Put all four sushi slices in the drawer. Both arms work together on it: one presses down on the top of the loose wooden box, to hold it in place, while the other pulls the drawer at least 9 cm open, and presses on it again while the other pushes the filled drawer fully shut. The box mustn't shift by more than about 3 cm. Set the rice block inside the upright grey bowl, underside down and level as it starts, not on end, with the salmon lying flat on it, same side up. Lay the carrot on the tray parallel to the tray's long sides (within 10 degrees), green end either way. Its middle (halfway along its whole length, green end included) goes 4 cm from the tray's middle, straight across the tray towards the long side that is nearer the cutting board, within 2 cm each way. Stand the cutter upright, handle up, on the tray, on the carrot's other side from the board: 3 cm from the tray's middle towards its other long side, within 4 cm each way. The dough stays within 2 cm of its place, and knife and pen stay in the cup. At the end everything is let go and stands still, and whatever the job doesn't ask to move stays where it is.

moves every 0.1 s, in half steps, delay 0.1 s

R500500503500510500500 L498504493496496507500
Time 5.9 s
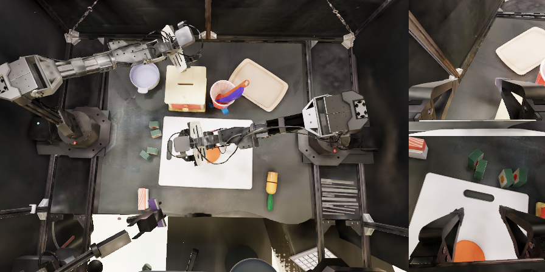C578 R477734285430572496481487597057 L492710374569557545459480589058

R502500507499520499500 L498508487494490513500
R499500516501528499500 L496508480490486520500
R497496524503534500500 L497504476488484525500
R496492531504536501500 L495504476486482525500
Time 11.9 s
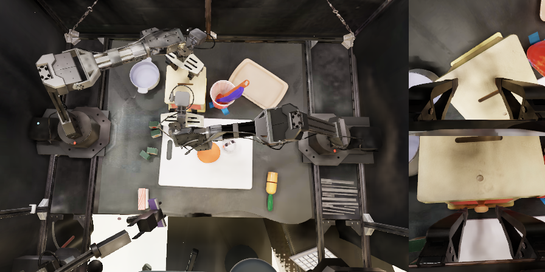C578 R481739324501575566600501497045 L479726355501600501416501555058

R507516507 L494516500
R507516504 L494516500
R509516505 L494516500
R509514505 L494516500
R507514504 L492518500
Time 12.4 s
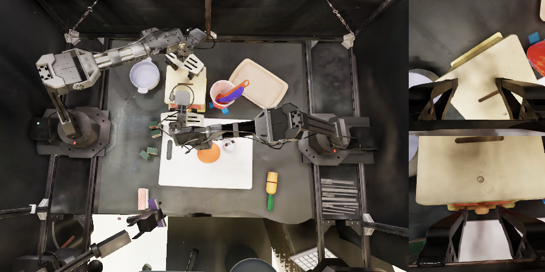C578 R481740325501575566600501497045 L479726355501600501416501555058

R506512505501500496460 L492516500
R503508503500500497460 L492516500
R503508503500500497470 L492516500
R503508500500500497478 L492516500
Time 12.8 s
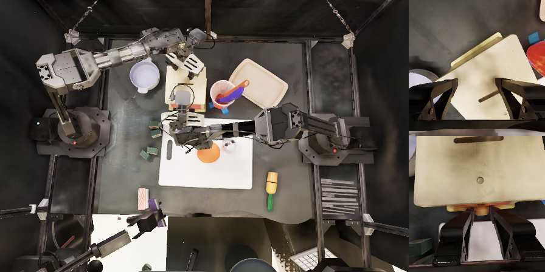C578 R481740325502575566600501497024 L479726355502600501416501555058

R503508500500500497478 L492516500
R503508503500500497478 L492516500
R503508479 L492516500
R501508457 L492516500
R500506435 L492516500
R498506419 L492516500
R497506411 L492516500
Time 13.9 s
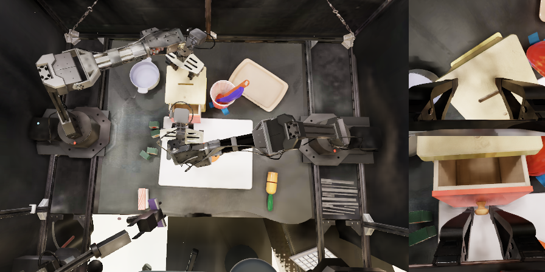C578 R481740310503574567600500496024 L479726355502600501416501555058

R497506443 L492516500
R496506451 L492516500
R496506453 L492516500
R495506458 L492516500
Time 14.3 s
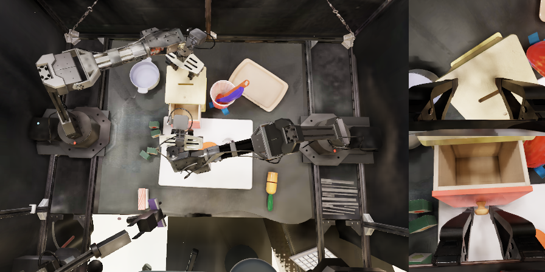C578 R481740305503574567600499496024 L479726355502600501416501555058

R495506461 L492516500
R497506462 L492516500
R498506463 L492516500
R497506462 L492516500
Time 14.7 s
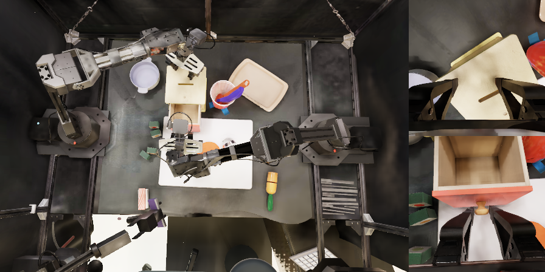C578 R481740301504574567600499496024 L479726355502600501416501555058

R497506465 L492516500
R496506472 L492516500
R496504475 L492516500
R496508478 L492516500
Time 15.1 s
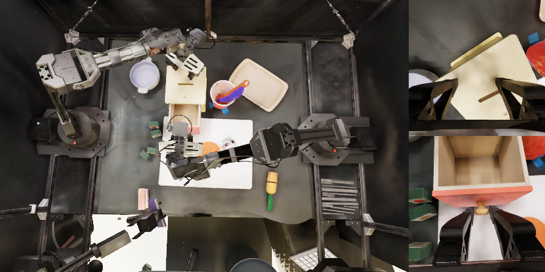C578 R481740299504574567600499496024 L479726355502600501416501555058

R498506479 L492516500
R498506479 L492516500
R498506482 L492516500
R498506485 L492516500
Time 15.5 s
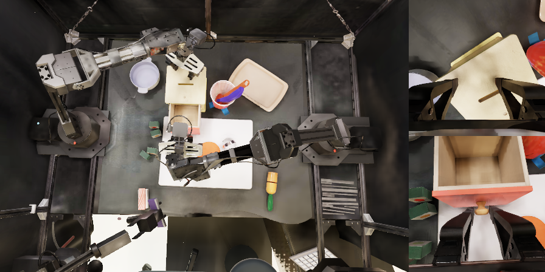C578 R481740299504574567600499496024 L479726355502600501416501555058

R498506485 L492516500
R498506485 L492516500
R499506486 L492516500
R498506487 L492516500
R498506485 L492516500
R498506485 L492516500
R498504487 L492516500
R498504487 L492516500
R498504487 L492516500
R498504487 L492516500
R498504487 L492516500
R498504487 L492516500
R498504487 L492516500
R498504487499498501522 L492516500
R498504487499498501522 L492516500
R500484473499498501517 L493492496
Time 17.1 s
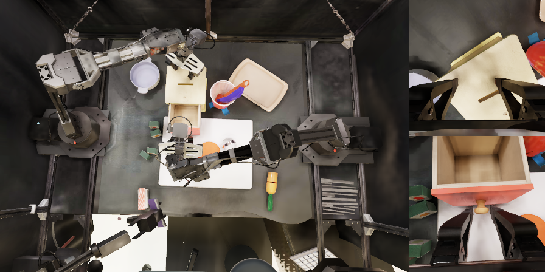C578 R481741297503575566600499496034 L479726355502600501416501555058

R504458471 L495468493497496506500
R521448471496504502500 L486458468497494506500
R537450466490504502500 L483448450499492501500
R554456471485504505500 L478458432499490499500
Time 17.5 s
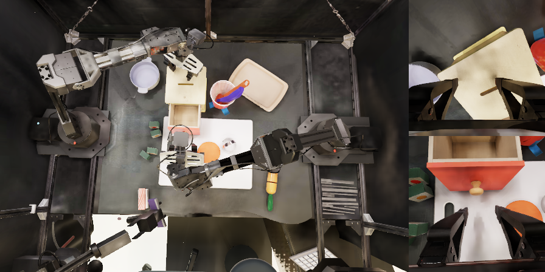C578 R483740289504577564600497497044 L477724353497600498415498552058

R563464479480504507500 L472472421497488497500
R567474483479504505500 L469484421499486499500
R572480487478504504500 L469486421499486499500
R572484487478504504500 L469488421497488497500
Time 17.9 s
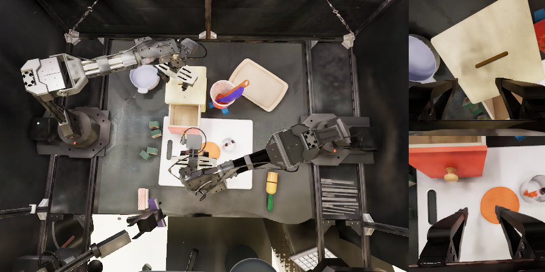C578 R494738282504584554600498496044 L472722340496600496411498545058

R571486484479504505500 L469490421496488499500
R571488484479504505514 L468492422496486499500
R573490482478504504514 L468494422497486500500
R573492482479504502507 L468496422497486500500
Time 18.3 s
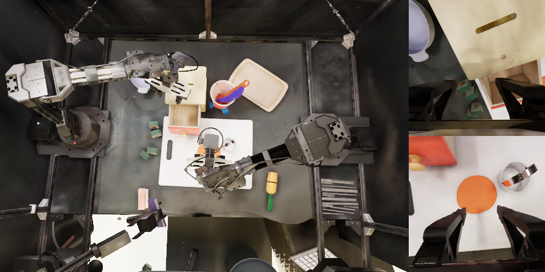C578 R507738277504591542600498495054 L467722327496600493407498537058

R571492484479504502500 L467496421496488499500
R573494482479504502500 L465496422496488499500
R573496482478504504500 L467496424496486499500
R573498482478504504500 L468498422496486499500
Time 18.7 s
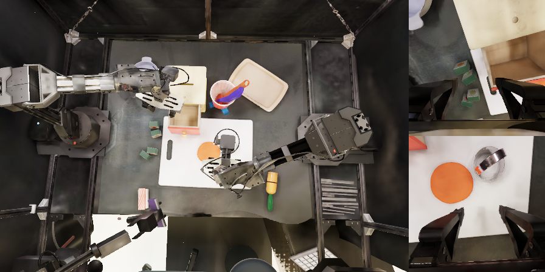C578 R520738272503596529600498494057 L461722314496599491404499528058

R573500482479504502500 L468500422496488499500
R573500482479504502500 L465500422497488500500
R573502482479504502500 L465500422497488500500
R574504481479504502500 L465502422494486500500
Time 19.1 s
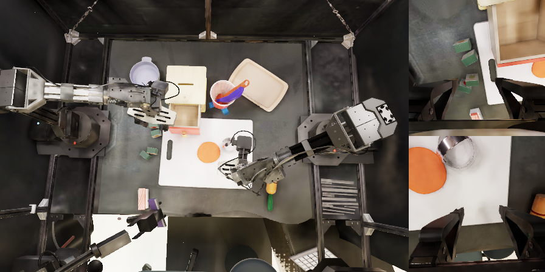C578 R532738266502599515600499493057 L456723300497599488402499520058

R573504482480504501500 L467502424494486500500
R571506481480504501500 L470508424494488500500
R574508481480504501500 L471514425497490500500
R573508480479504502500 L474520425497492500500
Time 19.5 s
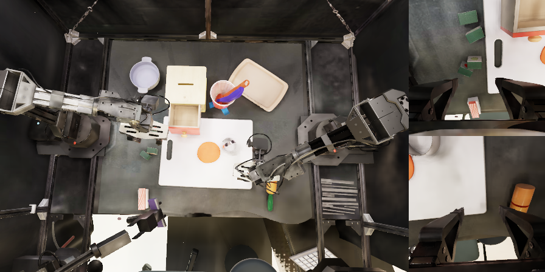C578 R545738261501600501600499492057 L451724287498599486401500511058

R574508481477502501500 L475526423497492500500
R574510481479502500500 L478530426497492500500
R573510480480502501500 L480534427497492500500
R563512481483502501500 L478538429497494503500
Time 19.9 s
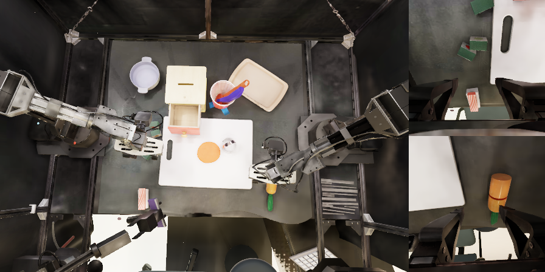C578 R557739256499599487599500490057 L447728274500599484400501506058

R550512483484502499500 L478540429497494503500
R531512496491502498500 L478542429497492503500
R514508505 L478542429497492503500
R508510510 L484528453
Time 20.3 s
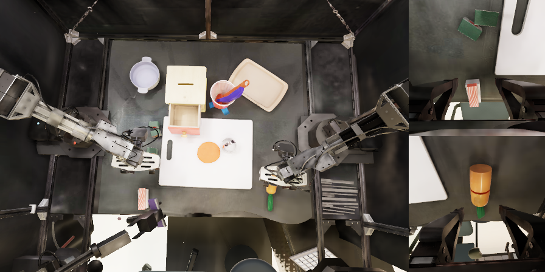C578 R564739252497597478599500489057 L445735262501598482400502501058

R505508510 L485524460
R503508511 L485526462500496503500
R503508511 L485528460
R502508510 L484520470500496503500
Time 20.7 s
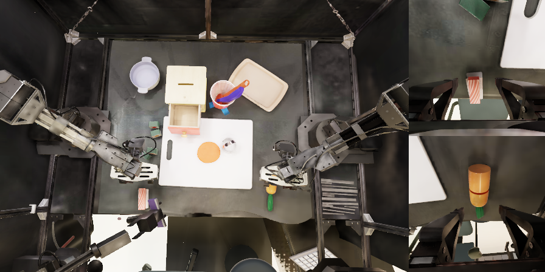C578 R565739252498597478599500489057 L443738254502598481400502499058

R502506507 L488518475
R500504506 L491518481
R499504504 L491516481500498503500
L492514482
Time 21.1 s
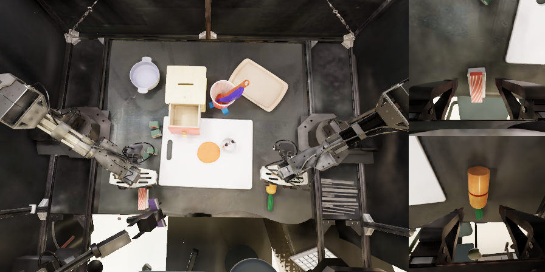C578 R565740253498598478599499489057 L442741250502598481400502497058

L494512483500496503500
L492514485
L494512483
L495510485
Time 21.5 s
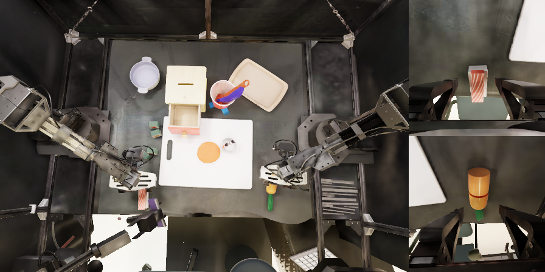C578 R565740253498598478599499489057 L442743247502598480400501496058

L495504490
L498500493
L500500494
L500500494
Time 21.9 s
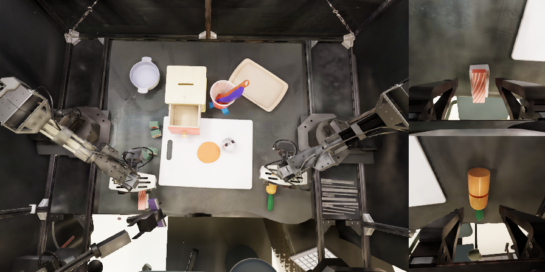C578 R565740253499598478599499489057 L441744246502598481400501496058

L500500494
hold
hold
hold
hold
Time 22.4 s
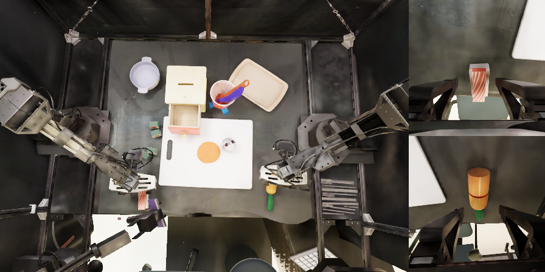C578 R565740253499598478599499489057 L441744245502598480400501496058

hold
R500512500 L502508491
R501526501 L505516480500498500500
R501538501 L507524471
R501544501 L507526469
R503542500 L506524470
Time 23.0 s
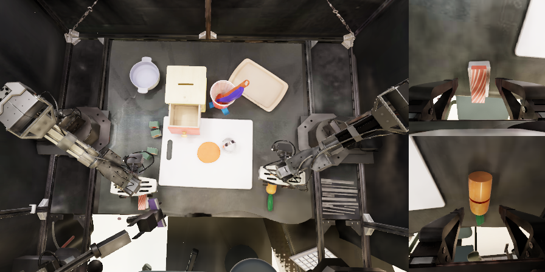C578 R565745253498598479599499490057 L442747242501598481400500495058

R503538500 L504524474
R504526501 L504514484
R503512500 L504506493
R503504500 L503500497
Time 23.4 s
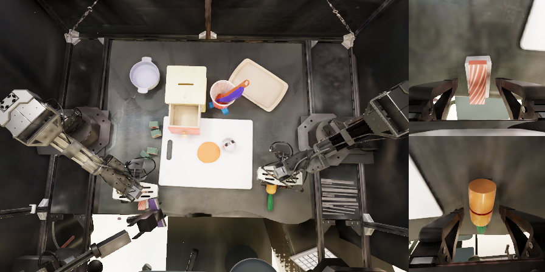C578 R565750253498598479599499489057 L442750238501598481400500495058

R504502501 L501500499
R504502501
R504502501
hold
hold
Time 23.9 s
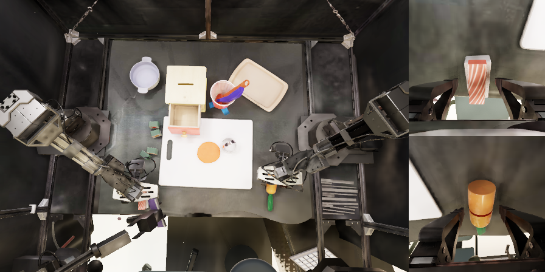C578 R565750253498598479599499489057 L442750238501598481400500495058

hold
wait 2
R499502499500500500460 L499502501497500500460
R497504497501500501460 L497504503497500500460
R497504497501500501460 L497504506500500500460
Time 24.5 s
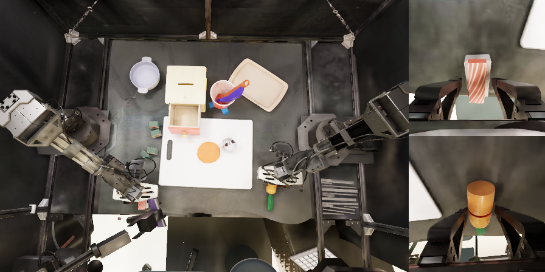C578 R565751253498598479599499489039 L443750237502598480400500494040

R497504497500500500466 L496504507501500501467
R500502497500498500467 L496504507501500501467
R500502497501500499467 L496504507501502501467
L496504507
L497502506
R502476504 L494482524
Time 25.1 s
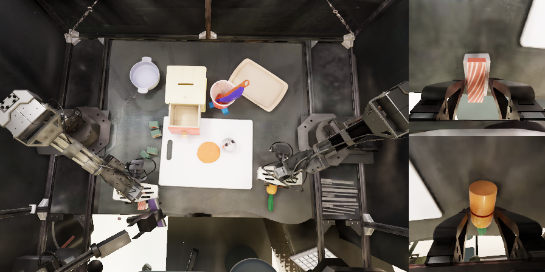C578 R565751253498598479599500489034 L443750237502598479400501494035

R501452511500504500490 L494462543
R501444525499514501490 L494444557
R502448540499524501490 L500434559
R505462539499522501490 L501444550
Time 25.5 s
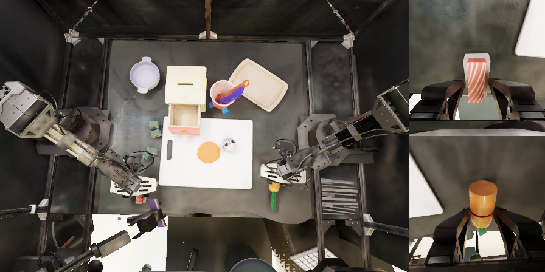C578 R566744256498598479599499485034 L441744244501598480400500496035

R508478551500530500490 L498448552
R510490560500538500490 L497448560
R504496547501530499490 L498464544
R504498549501530499490 L498474550
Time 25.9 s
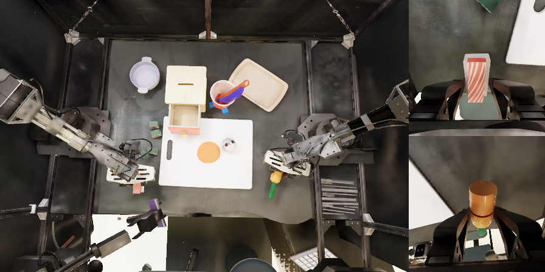C578 R567741264494598479594499467034 L441736253501598480400500495035

R505498556499536499490 L497480560
R505498569499546499490 L501484576
R505500572499548499490 L501492582
R505500569500546497490 L497496581
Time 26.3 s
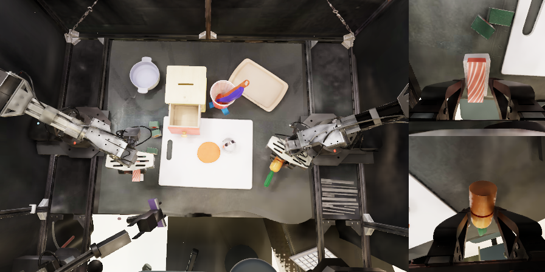C578 R568740274490598480585498447034 L441733264501598480400500496035

R502500569500546497490 L497498581499500501490
R500498571500548497490 L497498581
R500500571500548497490 L498500579
R498500571499548499490 L497500581
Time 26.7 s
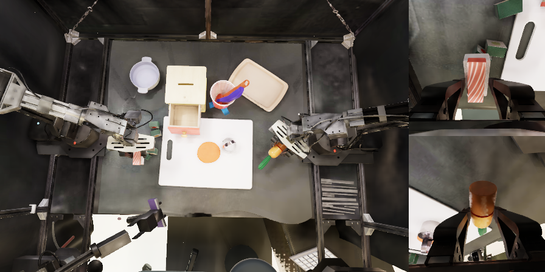C578 R568740287486598483567497425034 L440733279501598479400500497035

R498500571499546499490 L497500581500500500490
R495500571499548499490 L498500579
R491500570499548499490 L498500579
R485500570497548497490 L501500582
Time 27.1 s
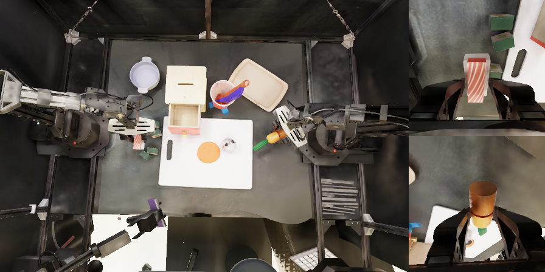C578 R567740299482598488543497410034 L440733293501598479400501498035

R481496572499548499490 L501500582
R478494572497548500490 L505500583
R477494573499546501490 L508498583500500500490
R477494573499546501490 L507498585
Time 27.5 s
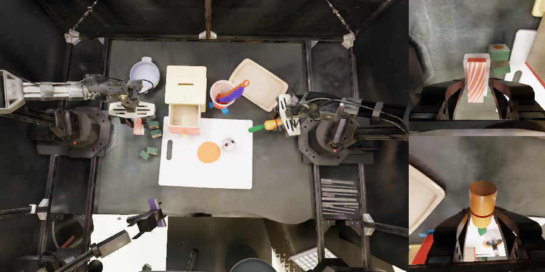C578 R565740311480598492516495401034 L439733307500598479400500499035

R475492575499546501490 L505498586
R474492573499548501490 L505498586
R472492575501548501490 L505496586500500500490
R470494575501546501490 L505496586
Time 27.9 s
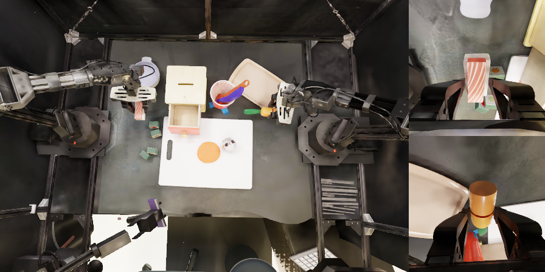C578 R562740323479598496487493401034 L439734321500598478400500499035

R470494575501544501490 L504498588
R470496575500546503490 L504498588
R468498577500546503490 L503498589500500500490
R471516568500540503490 L503496589
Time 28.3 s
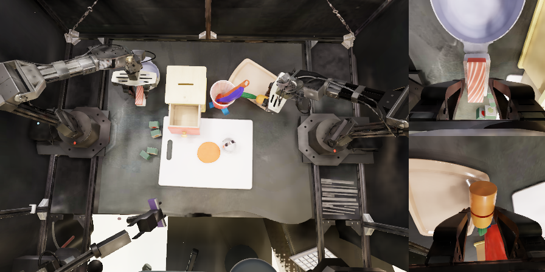C578 R557741335479598502460493408034 L438734335500597478400500500035

R473530559501534501490 L503496589
R481520539501520501490 L504496585501500499490
R488504522501510501490 L502494575
R491494513 L503496559
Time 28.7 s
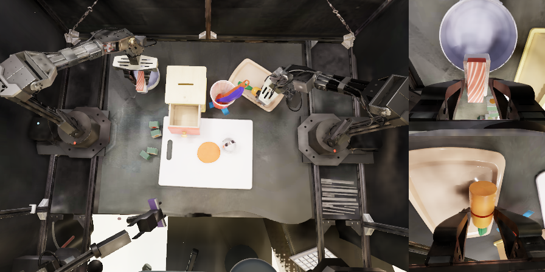C578 R554745343479598505446493416034 L438734349499597477400499501035

R493494510 L505496551504500498490
R495494509 L505500542
R495492509 L506500538
R496494507 L506498527
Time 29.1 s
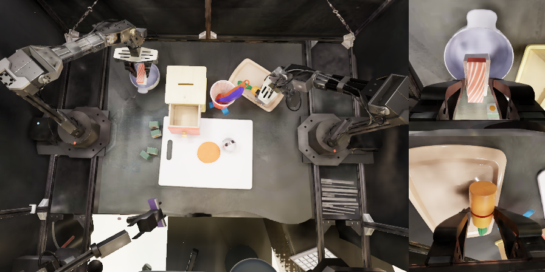C578 R553745343479598505445493417034 L438735356499597477400499501035

R499498504 L504502517
L505506513
L503510511
L503512508
